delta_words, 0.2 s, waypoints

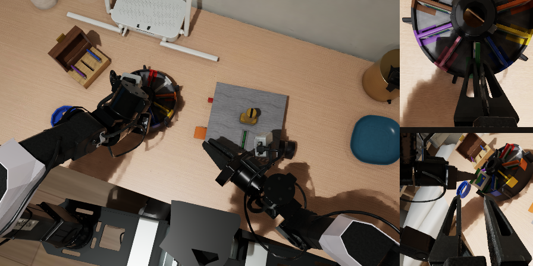R 23 747 143, -73 10 68, 49 77 41, 22. L -154 828 239, 13 88 46, 97 -1 -25, 3. Camera 929, 0 98 22, 100 0 0

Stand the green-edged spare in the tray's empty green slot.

R right 0 open 1 L down 7 away 2 tipleft 1 close 3
